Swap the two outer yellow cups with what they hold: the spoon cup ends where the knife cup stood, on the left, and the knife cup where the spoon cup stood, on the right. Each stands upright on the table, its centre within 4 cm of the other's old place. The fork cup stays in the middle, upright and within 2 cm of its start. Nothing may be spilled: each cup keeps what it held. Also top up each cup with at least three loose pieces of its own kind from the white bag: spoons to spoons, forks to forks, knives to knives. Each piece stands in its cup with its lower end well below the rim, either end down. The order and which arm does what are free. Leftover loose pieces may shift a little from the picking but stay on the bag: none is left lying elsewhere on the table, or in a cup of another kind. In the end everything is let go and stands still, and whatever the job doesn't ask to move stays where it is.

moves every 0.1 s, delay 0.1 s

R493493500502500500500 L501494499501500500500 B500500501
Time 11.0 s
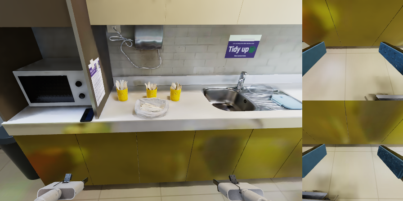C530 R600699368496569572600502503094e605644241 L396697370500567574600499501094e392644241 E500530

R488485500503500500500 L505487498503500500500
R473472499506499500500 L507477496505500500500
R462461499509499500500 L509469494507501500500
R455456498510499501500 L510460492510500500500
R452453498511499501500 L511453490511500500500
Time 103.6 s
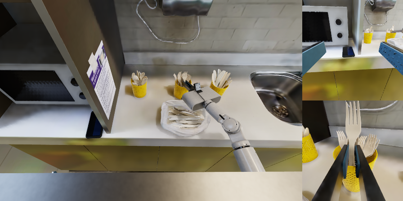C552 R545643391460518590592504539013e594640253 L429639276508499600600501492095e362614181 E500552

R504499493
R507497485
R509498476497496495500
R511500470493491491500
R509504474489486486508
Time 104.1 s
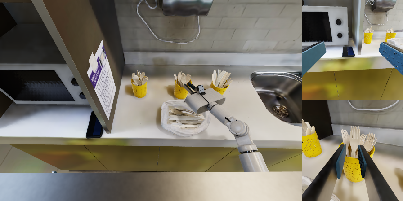C552 R548641384457522587590502544021e597641250 L429639276508499600600501492095e362614181 E500552

R506507479488483482508
R504506484488482481518
R501506488487483481514
R499503489488483480518
R499503489488483480513
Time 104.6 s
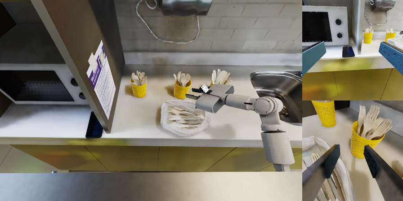C552 R550645373446557562569488571047e612633268 L429639276508499600600501492095e362614181 E500552

R498502489488484480517
R497501488488484479512
R496499486487485479518
R494498484487486480513
R494497482487486480518
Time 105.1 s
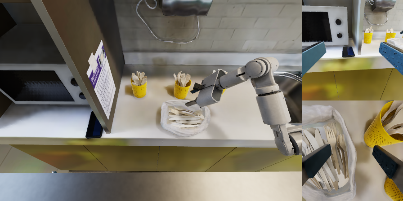C552 R549647365462588528539488591078e610614294 L429639276508499600600501492095e362614181 E500552

R494496480487487480513
R493496482489489483505
R493497483491491486500
R495498487494494491500
R496498491497497495500
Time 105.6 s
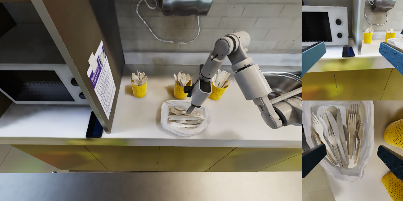C552 R545646355488599503517499599094e596597308 L429639276508499600600501492095e362614181 E500552

R499500496498499498500
hold
hold
hold
hold
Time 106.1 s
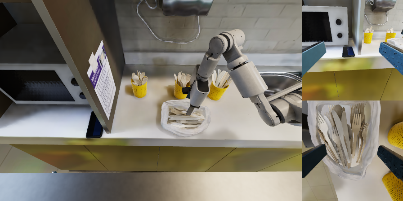C552 R545646353492600500515501599094e593596308 L429639276508499600600501492095e362614181 E500552

R496505494500499500495
R493508489501498501495
R489513482500497502489
R486517477500496502490
R489514482500497501492
R494508489500498501495
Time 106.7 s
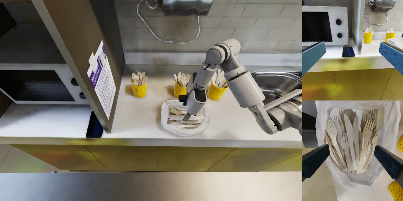C552 R540651346490599500510501599081e594602305 L429639276508499600600501492095e362614181 E500552

R497504495
R499502499
hold
hold
R498502501499498500485
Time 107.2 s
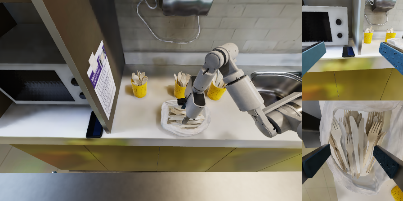C552 R539652344489599500509501600078e593604304 L429639276508499600600501492095e362614181 E500552

R495505502498495500485
R494507503498493499475
R493507504498493499479
R492507505498493500471
R492508504498493500478
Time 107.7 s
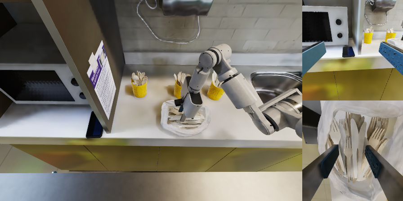C552 R536656345490599495498504600042e590602305 L429639276508499600600501492095e362614181 E500552

R494511503498495500483
R496514502499497500491
R498512500500499499495
R499510500
R499509499
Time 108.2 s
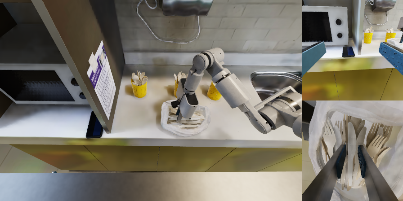C552 R534661346491599493491506599021e587600305 L429639276508499600600501492095e362614181 E500552

R499507499
R499506500
R500506500
R500504500500500500494
R500502500500500500494
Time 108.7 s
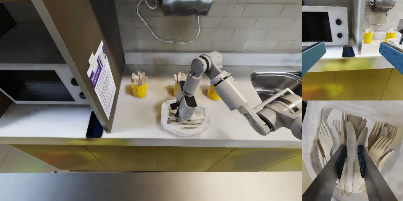C552 R534664346491599493491506599019e587602304 L429639276508499600600501492095e362614181 E500552

R500501500500500500493
R500500500500500500494
R500493500500500500495
R500487500500500500495
R500481500500500500505
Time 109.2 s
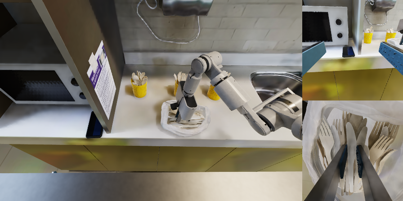C552 R534664346491599493491506599015e587601305 L429639276508499600600501492095e362614181 E500552

R500477500
R500481501
R500485501
R500492500
hold
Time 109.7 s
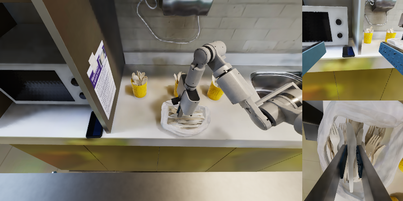C552 R534654346491599493491506599015e587597307 L429639276508499600600501492095e362614181 E500552

hold
hold
R500493501502503501500
R500486502504507502500
R502479507509514501500
R504474512514519500500
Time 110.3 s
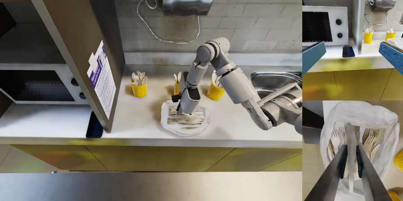C552 R533649347489599500500500600015e588598307 L429639276508499600600501492095e362614181 E500552

R506475516517521499500
R509478517518523498500
R510479518519522497500
R511480519520520497500
R513481519521519497500
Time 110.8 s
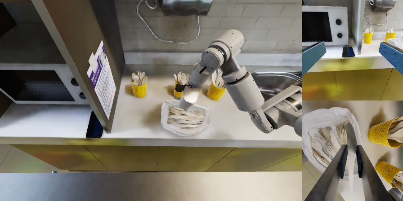C552 R538636356500593536540467585015e589600305 L429639276508499600600501492095e362614181 E500552

R515481519522519497500
R516482520523517498500
R518482520525516498500
R522483520525515499500
R523483520525514500500
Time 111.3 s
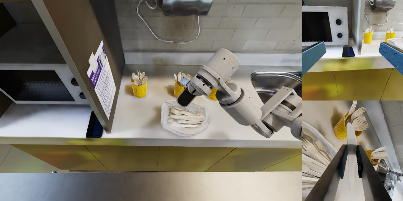C552 R547626367521569569562436545015e589604303 L429639276508499600600501492095e362614181 E500552

R527483520527513502500
R529483520527511504500e523509495
R533485519526509507500e529509494
R536485519527508509500
R539488517525507512500
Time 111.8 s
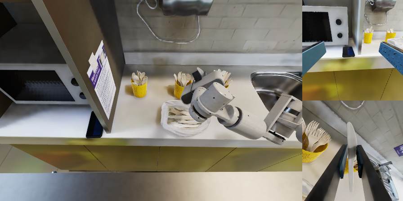C552 R563616378534530589574434494015e600610299 L429639276508499600600501492095e362614181 E500552

R540489515523505515500
R542491513521503519500
R542493512518501521500
R540497510515501522500e538500486
R538500508513500523500
